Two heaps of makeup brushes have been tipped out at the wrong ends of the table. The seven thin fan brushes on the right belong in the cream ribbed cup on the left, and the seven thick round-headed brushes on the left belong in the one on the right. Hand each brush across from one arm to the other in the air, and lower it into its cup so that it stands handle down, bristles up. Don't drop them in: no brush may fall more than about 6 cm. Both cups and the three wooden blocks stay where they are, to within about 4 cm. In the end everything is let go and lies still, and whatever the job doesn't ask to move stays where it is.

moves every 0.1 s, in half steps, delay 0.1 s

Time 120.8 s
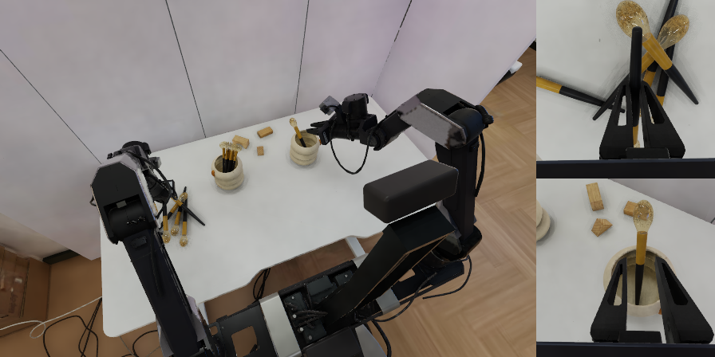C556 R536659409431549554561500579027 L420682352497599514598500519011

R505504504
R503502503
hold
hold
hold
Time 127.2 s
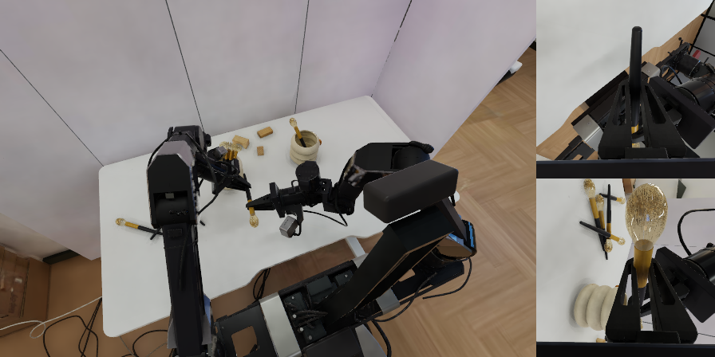C556 R487660335404525490475403505013 L488662352573568500567429522022

hold
hold
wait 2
R504498499 L483486502
R508498500 L468470502
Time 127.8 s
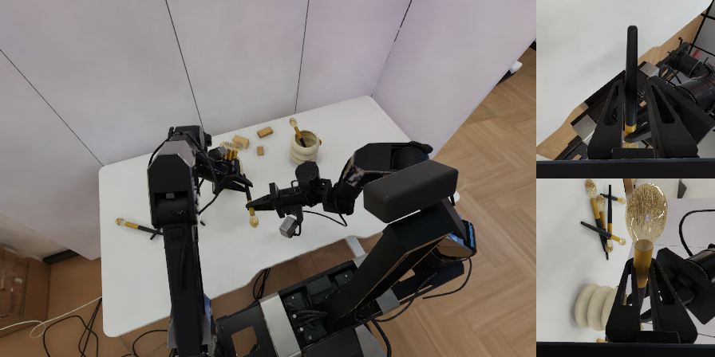C556 R487660335404525490474403505013 L488661351573568499567429523023

R516492517491508502490 L462472504501498502500
R523486536483514502490 L462484504503496505500
R535482555476520504490 L460502501501490513500
R540480565472524505490 L454510502500484521500
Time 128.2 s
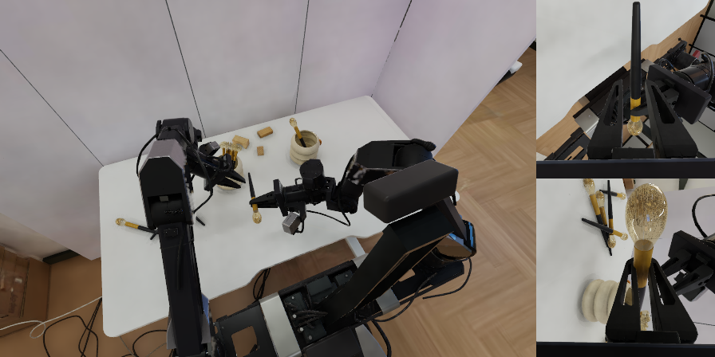C556 R491658340403523494476405518013 L481657352571571502568431523023

R542482566470524504490 L452510499502482523505
R542480566472524505490 L456508500502482521505
R540480565472524505490 L457514498502482521500
R542480566472526505490 L457518498502482523500
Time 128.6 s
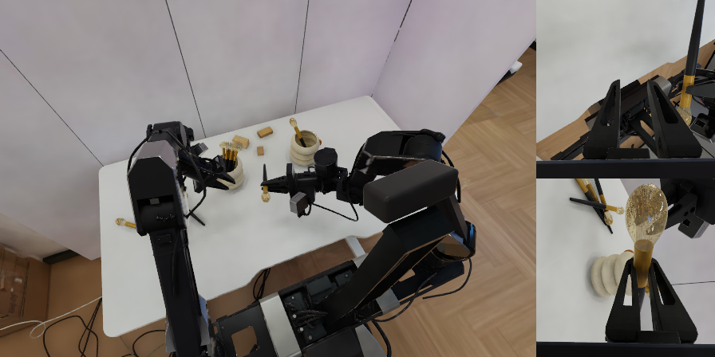C556 R499655352402520505484411542013 L473660353558581511575442532027

R542480566472526505490 L457516496500482523500
R542478566471524507490 L457514496500484521500
R541478568471524507490 L457514498502484521500
R544480566472526505490 L455516498502482523500
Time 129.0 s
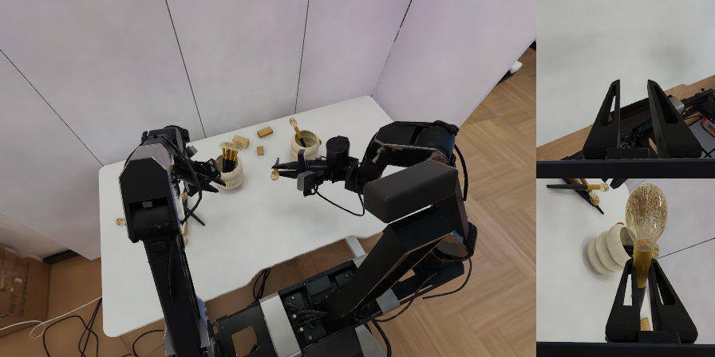C556 R506651364403519517496422562013 L465664353544588517579453541027

R543480564472526505490 L457516498502482523500
R542480566471526507490 L459516497500482523500
R543480568471526507490 L457516496500482523500
R543480568471526507490 L457514498502482523500
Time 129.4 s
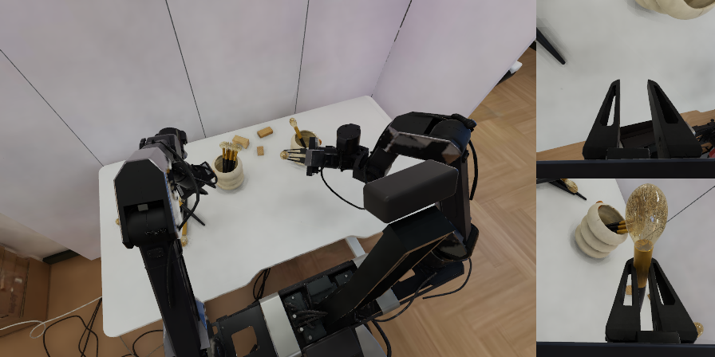C556 R514649376406521528510438578013 L457667353526594522579466551027

R541476568473526509490 L457514498502482521500
R542476566473526509490 L457516496502482521500
R543476568473526509490 L457516496500482523500
R543474568475526510490 L457516496500482523500
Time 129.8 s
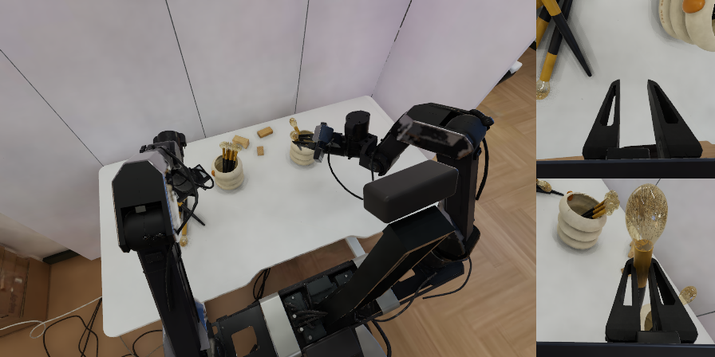C556 R522645388411523539526457586013 L449670353508596526577477560027

R541476568475526510490 L457516498502484523500
R541478568473526509490 L459516497500484523500
R537478568473526509490 L459516497500482521500
R531480569473526507490 L461516498500484521500
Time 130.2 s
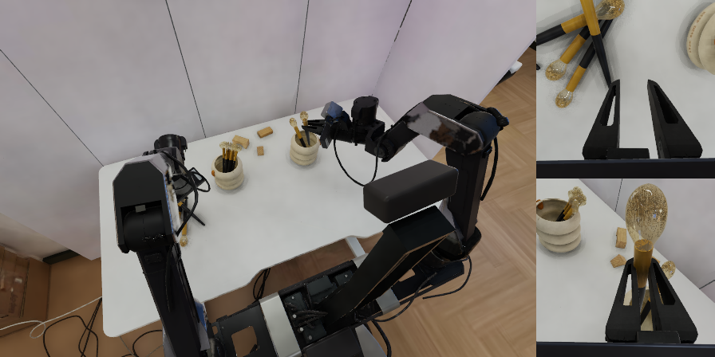C556 R529642400416527548543478588013 L441672353490596527571488569027

R519486545484516504490 L476512497500490515500
R508488539488514505490 L480512497499490510500
R504494538484514506490 L476512497499490512500
R505496543484514504490 L476514496499492512500
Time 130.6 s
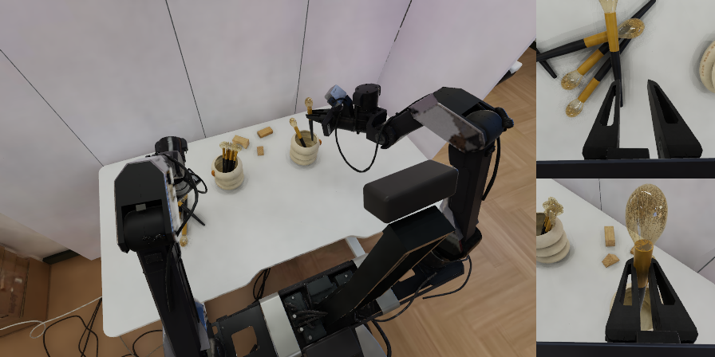C556 R531640408420530553553491585013 L436674353479594527567494574027

R505500535489512501490 L482512497499492510500
R501500527491510502490 L487508496500494508500
R498500522491508502490 L488506499498496506500
R499502520494506500490 L490506497
